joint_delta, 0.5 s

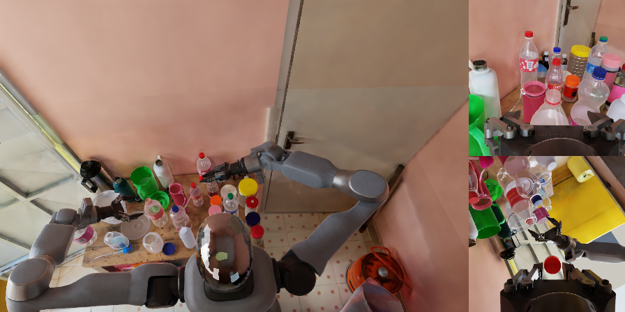R joints -113 -42 83 109 -60 17 38, 395 79 443, -5 95 -32, -88 11 46, 29. L joints 57 20 9 -89 -84 -19 65, 392 391 255, 37 -78 -51, -88 -47 7, 101. Camera -157 -23 1407, 56 -3 -83, -9 -100 -2

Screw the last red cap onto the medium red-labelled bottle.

R558508513540444508436483 L509463532558516442507501
